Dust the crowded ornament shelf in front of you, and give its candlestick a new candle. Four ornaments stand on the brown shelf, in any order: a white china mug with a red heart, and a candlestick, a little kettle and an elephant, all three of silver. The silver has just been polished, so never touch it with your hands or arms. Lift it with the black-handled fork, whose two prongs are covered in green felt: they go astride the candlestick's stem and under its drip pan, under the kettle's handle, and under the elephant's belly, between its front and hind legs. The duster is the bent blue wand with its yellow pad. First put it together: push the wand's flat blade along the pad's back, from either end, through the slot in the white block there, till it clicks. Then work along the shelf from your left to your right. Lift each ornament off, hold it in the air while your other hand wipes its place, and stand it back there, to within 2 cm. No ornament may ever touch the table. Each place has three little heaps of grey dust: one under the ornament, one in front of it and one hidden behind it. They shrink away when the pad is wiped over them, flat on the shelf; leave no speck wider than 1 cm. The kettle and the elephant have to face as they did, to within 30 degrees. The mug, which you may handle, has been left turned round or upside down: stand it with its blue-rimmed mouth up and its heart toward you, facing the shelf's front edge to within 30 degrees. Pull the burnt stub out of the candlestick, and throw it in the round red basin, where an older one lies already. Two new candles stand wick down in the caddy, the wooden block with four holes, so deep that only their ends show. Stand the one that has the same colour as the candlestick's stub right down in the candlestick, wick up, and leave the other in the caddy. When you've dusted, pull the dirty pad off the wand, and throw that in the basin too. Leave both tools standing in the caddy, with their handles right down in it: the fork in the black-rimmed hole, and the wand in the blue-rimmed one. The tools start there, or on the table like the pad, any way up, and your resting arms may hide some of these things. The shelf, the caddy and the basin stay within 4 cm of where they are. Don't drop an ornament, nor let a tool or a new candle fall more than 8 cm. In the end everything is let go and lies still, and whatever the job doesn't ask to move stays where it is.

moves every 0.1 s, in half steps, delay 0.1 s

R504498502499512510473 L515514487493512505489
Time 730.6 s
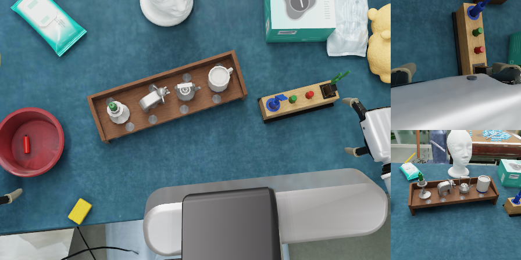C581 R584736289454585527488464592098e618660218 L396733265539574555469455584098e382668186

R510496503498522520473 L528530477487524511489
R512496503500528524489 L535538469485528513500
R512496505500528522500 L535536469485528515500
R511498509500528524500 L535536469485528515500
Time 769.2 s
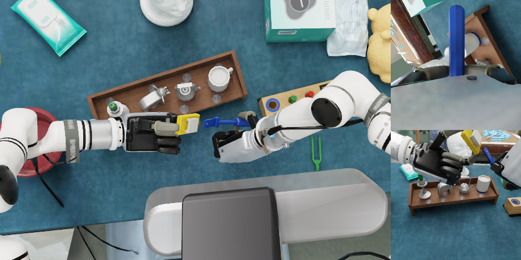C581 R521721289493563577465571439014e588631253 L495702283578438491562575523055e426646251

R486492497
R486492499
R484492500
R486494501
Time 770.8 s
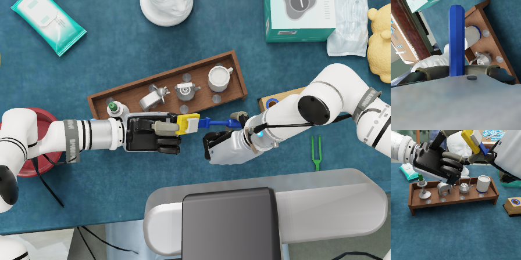C581 R516715287496564577466571439014e584627253 L495702283578438491562575523055e426646251

R492494497
R496498500
R496498500
R496498500
R496498500
R496498500
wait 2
R494496497
R492492497
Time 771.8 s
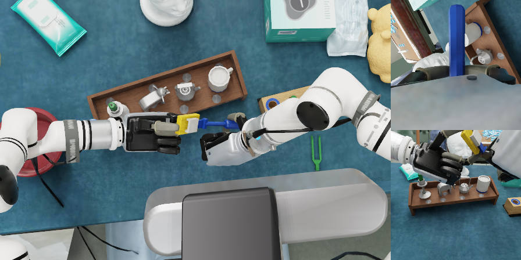C581 R516714287495563577466572439014e584626253 L495702283578438491562575523055e426646251

R490488497502502502492
R492488495
R492490497
R490490499502500502492
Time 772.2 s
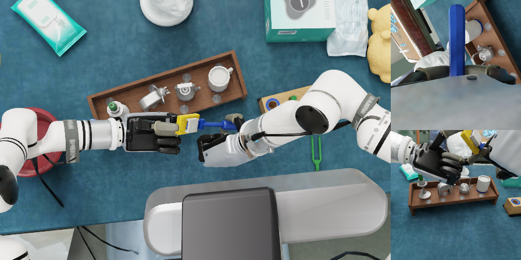C581 R514712286495563578465572440014e584625252 L495702283578438491562575523055e426646251

R492492499
R490492499
R488490499500500504492
R490490499
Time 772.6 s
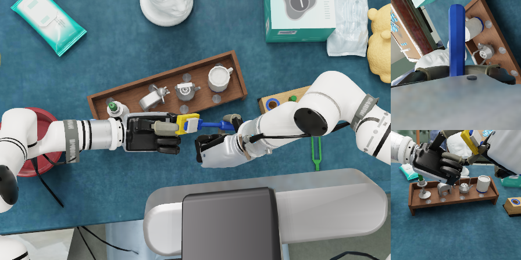C581 R513711286495562578464572440013e583624252 L495702283578438491562575523055e426646251

R490490499
R488488499
R488490499
R488492501
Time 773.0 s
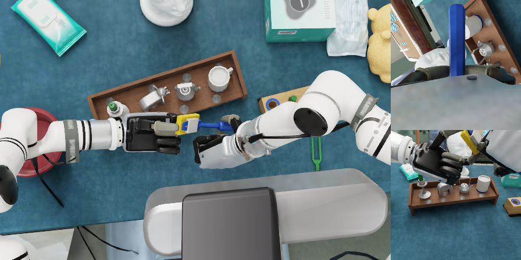C581 R512710286495563578464572440013e583624252 L495702283578438491562575523055e426646251

R490492501
R490494501
R490494501
R490494501
R490494501
R490494501
R490494501
R496498500
R504502500500500500493
hold
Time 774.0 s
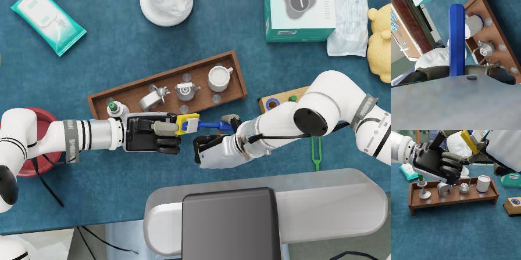C581 R512710286494562578464572440013e583624252 L495702283578438491562575523055e426646251

hold
L500502502500500500528
L500502502500500500528
L498500500500500500520
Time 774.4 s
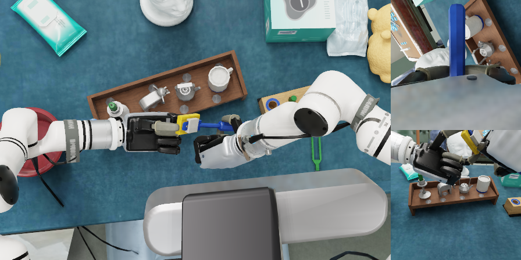C581 R513710286495562578464572440013e583624252 L495702283578438491562575523061e426646251

L498500500500500500506
hold
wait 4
L478518502
L457534504
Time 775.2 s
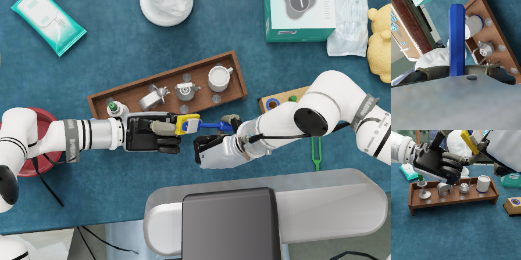C581 R513710286495562578464572440013e583624252 L494702283578438491563575523070e426647251

L465548491489498505500
L486548477483496506500
R503506494494512495493 L514542459475496510493
R505512490491526491493 L533538451469494511493
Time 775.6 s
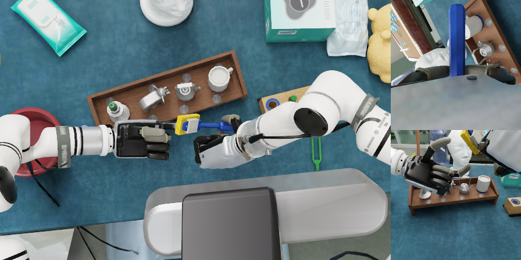C581 R513710285499564577463571440013e582623252 L490712279581441499559580516070e424651251

R499506492494518495493 L529520467479496506500
R501506490495518493493 L527522466481496508491
R505510488491526491493 L534528459475494512491
R499508490495516493493 L528520464479498508500
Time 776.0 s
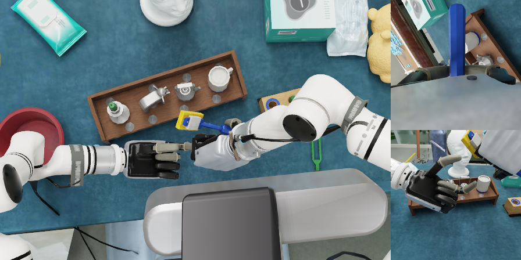C581 R514712284514568572457570443013e579622252 L496717272583446510554584505062e427648252

R501510490493518493493 L527520466479498508493
R503514486489526491493 L534530457473494509492
R499508492492518495493 L530522461479496506500
R499508492494518495493 L530522463479496508500
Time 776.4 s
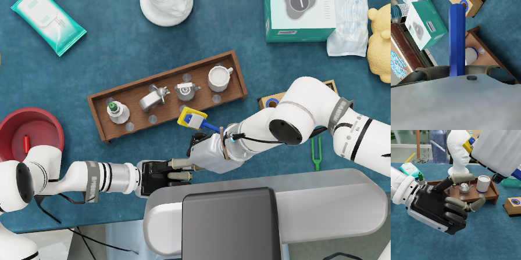C581 R515714282530570564452569447013e575620253 L502722263586454521549587491052e433646253

R503512486491526491493 L536526459475496510500
R501510490493516493493 L532518463479498506500
R501510492493518493493 L530520465479498508500
R505512486489528491493 L536528457473496509500
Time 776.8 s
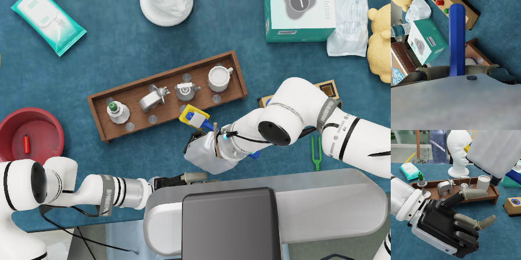C581 R516716280544572554447569451013e571619254 L508727257588463531544587479052e438645253

R499510490492516495493 L530520461481498506500
R501510490493518493493 L514508483494500503500
R505514486489530491493
R504514484489530489493e477512512
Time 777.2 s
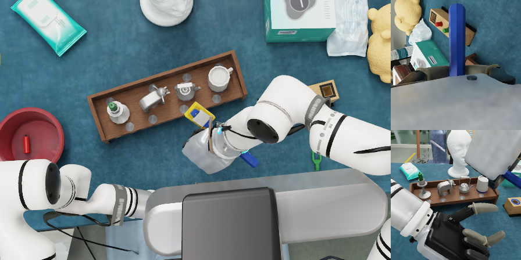C581 R517718278557572540442569457013e566620255 L511729252588469535542587472052e441645254

R506516484487530489493
R503514486487530489493
R505514486487532489493
R506516484489532489493
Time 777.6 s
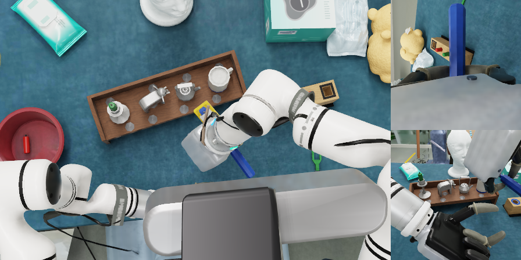C581 R519720275570570518438571466013e562622257 L512729252589469534541587472052e442645254

R506516482487532489493
R506516484487530489493
R506516484487532489493
R506516484487532489493
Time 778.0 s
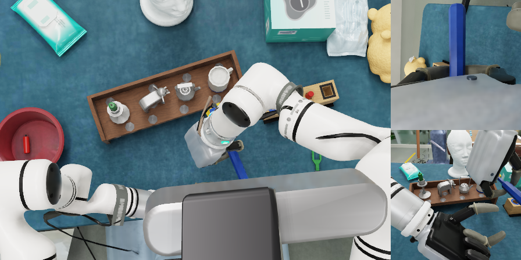C581 R520723272577564493437573475013e557624259 L512729252589469535541587472051e442645254

R506514484487532489493
R507514485487532489493
R508516483487532489493
R503510488493518493493
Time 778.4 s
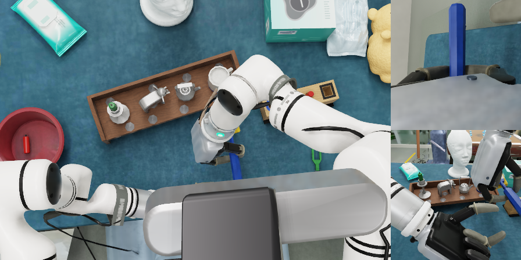C581 R522726269577556469438576484013e554627260 L512729252589469535541587472051e442645254

R503508490494516495493
R503510490493520493493
R505512490491520493493
R505512488491520493493
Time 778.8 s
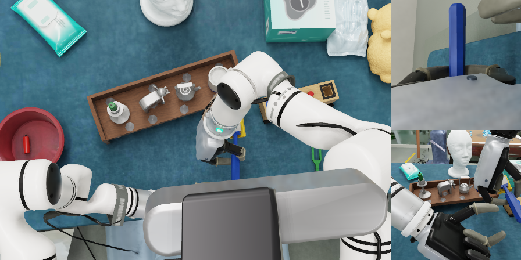C581 R522727268574551457439578488013e552629261 L512729252589469535541587472051e442645254

R505510486491522493493
R505510486491522493493
R505508492494512495493
R502504496e506512505
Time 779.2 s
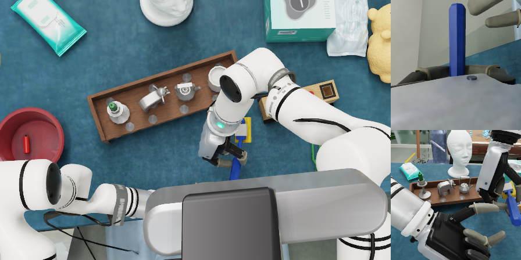C581 R523729266570546445441580493013e552631262 L512729252589469535541587472051e442645254

R500502496e508508505
hold
R498502496
R498502496
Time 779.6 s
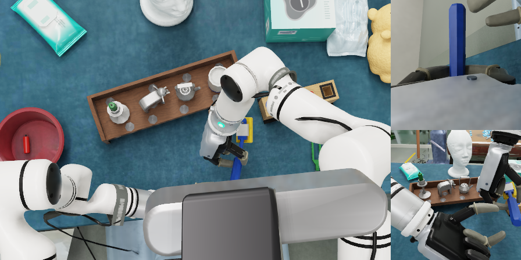C581 R523729266570546445441581493013e552633263 L512729252589469535541587472051e442645254

hold
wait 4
L513494507500500498500
L523490512
L527488515502500496500
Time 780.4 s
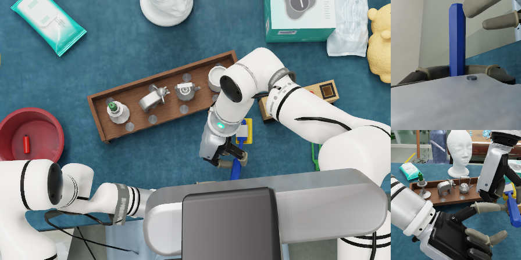C581 R523729266570545445441581492013e552633263 L514728253588468535542586472051e443645254

L521492512
L515496509500500496500
L510496505
L510496503
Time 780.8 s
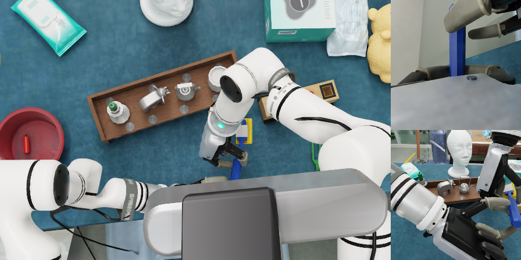C581 R523729266570545445441581492013e552633263 L517727255587466535544585472051e445645254

L512494505
L513494507
L511496507
L508496505
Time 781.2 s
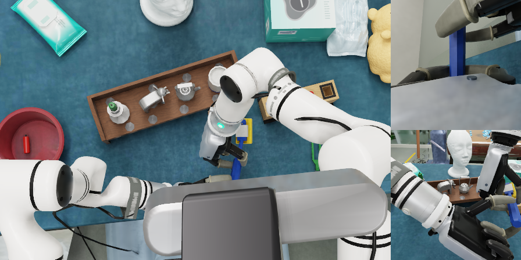C581 R523729266570545445441581492013e552633263 L519726256587466535544585472051e446645253

L504498500502500500483
L500500500502500500483
L500500500500500500495
hold
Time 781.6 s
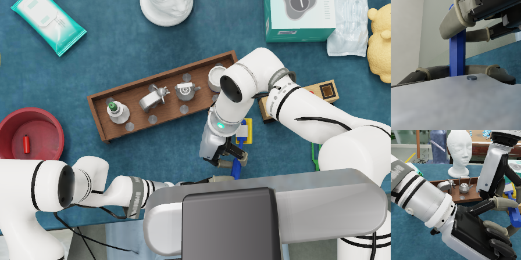C581 R523729266570545445441581492013e552633263 L520726256587466535544585473033e446644253

hold
hold
hold
L500500502500500500470
L500500502500500500470
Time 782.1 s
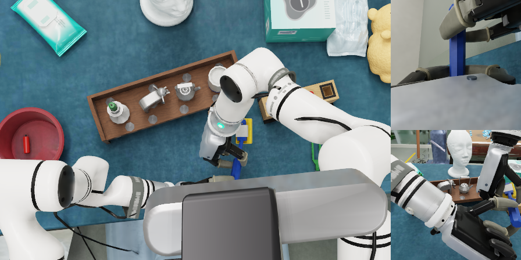C581 R523729266570545445442581492013e552633263 L520726256587466534544585473017e446644253

L498500500500500500489
L498500500500500500489
L498500500500500500489
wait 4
R500500500500500500528
R500500500500500500528
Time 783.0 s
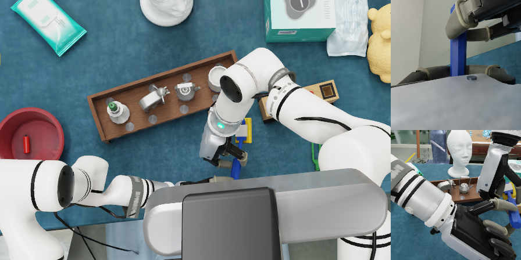C581 R523729266570545445441581492013e552633263 L520726256587466534544585473017e446644253

R500500500500500500517
R500500500500500500505
hold
hold
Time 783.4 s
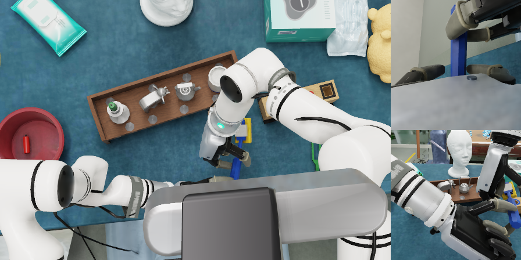C581 R523729266570545445441581492029e551633263 L520726256587466534544585473017e446644253

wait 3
R485490513
R469480525
R459474532
R459474530
R476486516 L472504495497496506490
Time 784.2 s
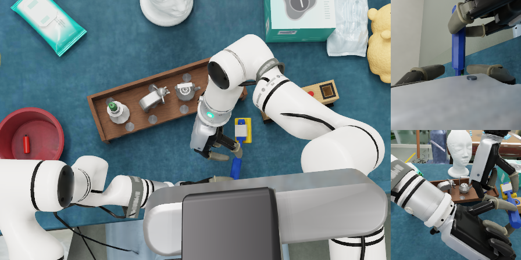C581 R516724272570545444441581493029e547636263 L520726256587466534544585473017e445644253

R492496503 L443508490493492511490
L427514489491490513490
L455508492495494508490
R511520495505498509508 L455506492495496508490
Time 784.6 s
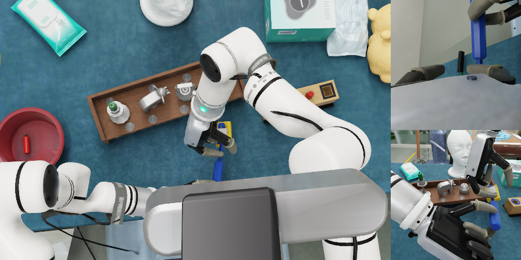C581 R515724272570545444441581492029e545636263 L510727254588473540540587471017e442641253

R523538488510494517508 L441506488493494509490
R533546487514494519505 L427512487493490513490
R523528494509498511500 L456504494497494508490
R519526494509498513500 L457506492495494508490
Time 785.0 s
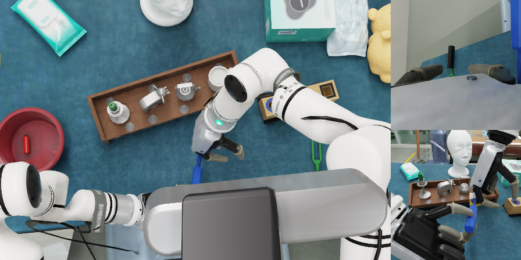C581 R519731270566555450434575495033e556633263 L499729252587480545536588470018e437638251

R521536494514496517500 L441508490493494509490
R533546487514496519500 L425512487493492511490
R518526496509498513500e549506497 L455506492495494508490
R520524498509498511500 L457506492495494508490
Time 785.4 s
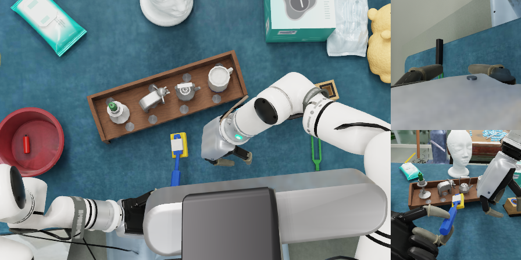C581 R525739267561567457426567499033e569632261 L487731250586488550531589467018e432636250

R524534500515494515500 L443506489493494509490
R539542494516496518500 L425512487493492513490
R522524498511498511500 L457506492495494508490
R522522500511500509500 L457506492495494508490
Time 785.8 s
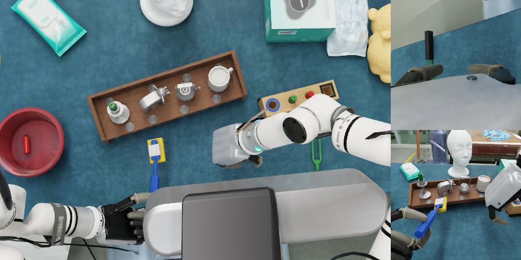C581 R530745267555576465419559502033e580635259 L476732248584496554526590465018e429634248

R530530505517496514500 L441506488493494509490
R544538500517496516500 L425512487493492513490
R526522502509500511500 L456506494495494508490
R526520502509500511508 L457506492495494508490
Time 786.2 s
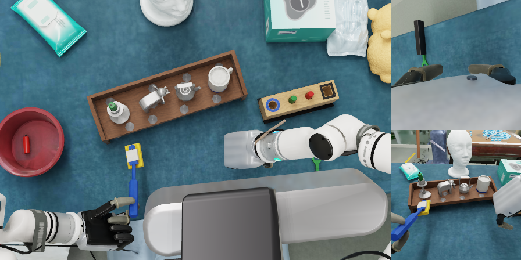C581 R536751267549584475414551505034e591640254 L465734246582504558522590462018e426633247

R531526507517496514508 L441506488495494510490
R544536498517498514505 L423512487493492513490
R522520498509500509500 L454506494495494508490
R522516498509500509500 L456506494495494506490
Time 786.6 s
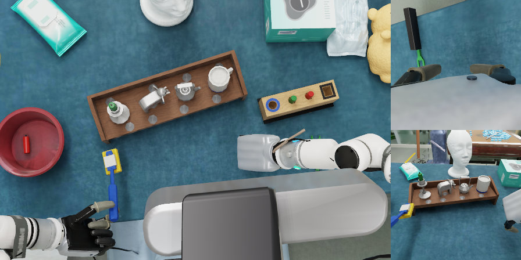C581 R543756268542589485410544507038e604649245 L454735244579512561518590460018e423633246

R530518503519494514500 L443506490493492509490
R545526496517498516500e570576400 L425510487493492513490
R526516498509502509500 L455506492495496508490
R532514497513498511500 L482502496
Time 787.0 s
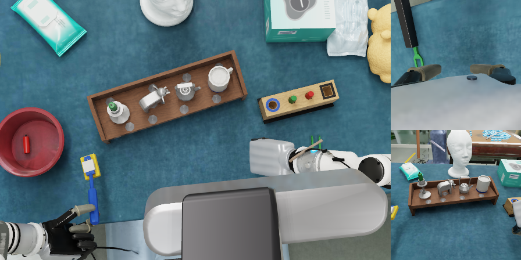C581 R549760268535593497407535509038e614661229 L443736242575519564514589457018e421633245

R545516496527492517500
R562520484526496521500
R558512483526496523500
R556506481526496521500
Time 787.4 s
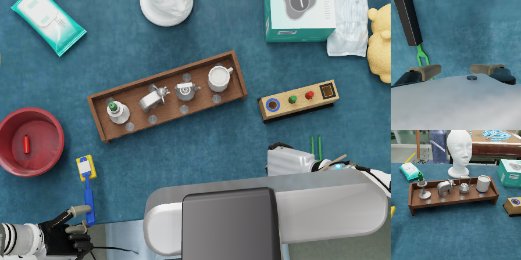C581 R559763268523595521403522506038e617673209 L443736242575519564515589456018e421633245

R554502479526496521500
R531500487513498513500
R527498489511498511500
R529496491519494512500
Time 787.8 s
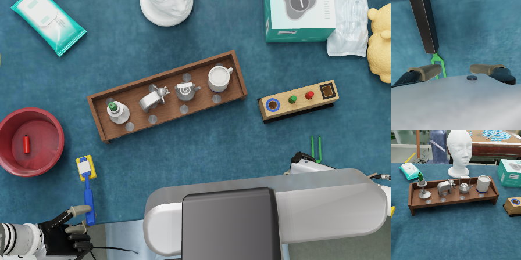C581 R567763265512592536401512504038e615681196 L443736242575519564514589456018e421633245

R536502485515498511500
R517500492507500509500
R515498493507498507500
R516498496511496507500
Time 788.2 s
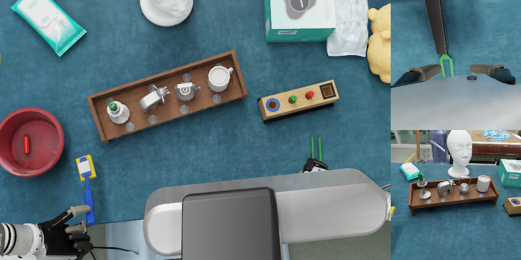C581 R572763263506589545400505503038e613685194 L443736242575519564514589456017e421633245

R516500496507498507500
R511498495508498505500
R512498497508498505500
R513500495506498505500
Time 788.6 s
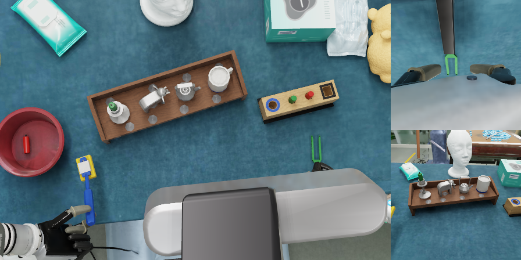C581 R575763262502586550400502501038e611687195 L443736242575519564514589456017e421633245

R512498497508498505500
R508498497506498505500
hold
hold
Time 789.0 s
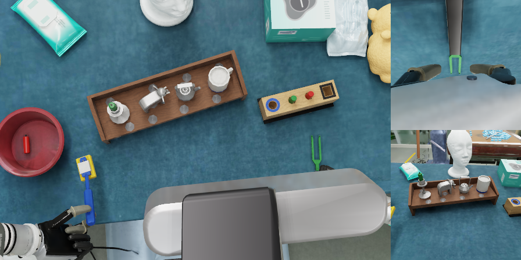C581 R577763261499585553400499500038e611689197 L443736242575519564514589456017e421633245

hold
hold
R500530504
R499560506
R496552500
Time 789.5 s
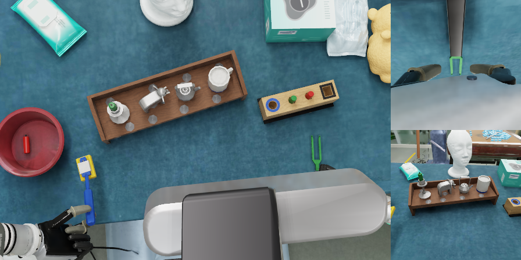C581 R578768263500584554400500500038e609692201 L443736242575519564514589456017e421633245

R494532495
R498526496
R498520496498500500489
R498508496498500500489
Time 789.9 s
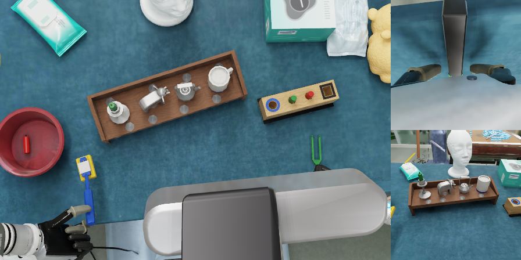C581 R577773263500584554400499500038e606696206 L443736242575519564514589456017e421633245

hold
hold
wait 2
R500502498500500498488
R500500498500500500488
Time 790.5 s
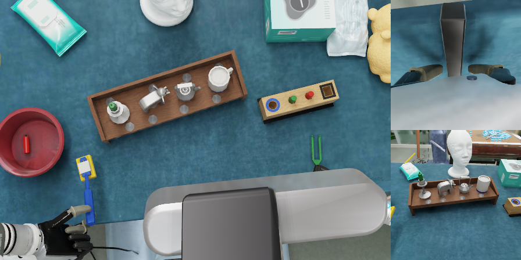C581 R577774262500584554400500500025e606696207 L443736242575519564514589456017e421633245

hold
hold
hold
hold
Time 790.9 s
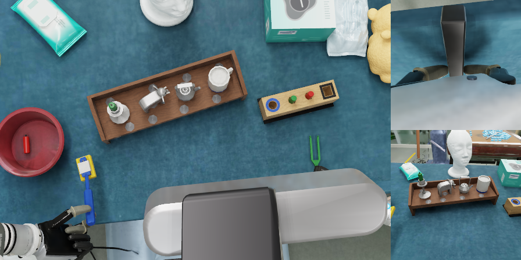C581 R577774262499585553400499500019e606696206 L443736242575519564514589456017e421633245

R500500502500500500483
R500500502500500500483
R500500500500500500489
R502500500500500500489
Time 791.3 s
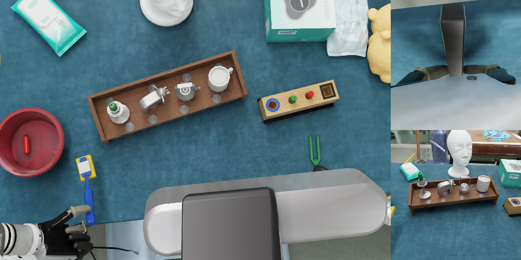C581 R577774262499584554400499500017e606696206 L443736242575519564514589456017e421633245

R500500500500500500489
R500476500
R500450500
R504438500
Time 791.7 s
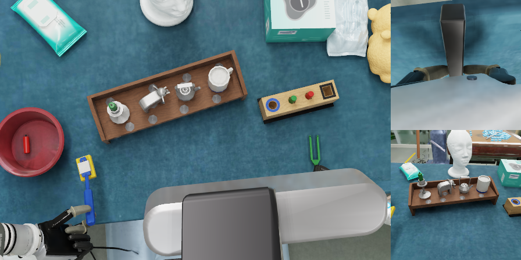C581 R577769262499585553400499500017e608694203 L443736242575519564514589456017e421633245

R504438502
R504462502
R504486502
hold
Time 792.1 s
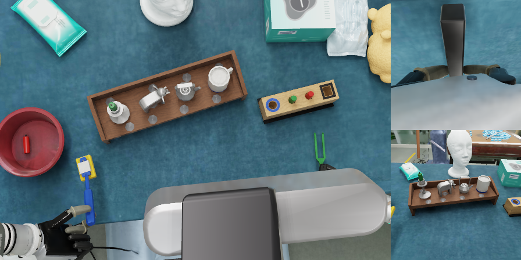C581 R577761262499584553400499500017e611688196 L443736242575519564514589456017e421633245

hold
R472496499500498498490
R442494500
R426492501502494500490
R456498500
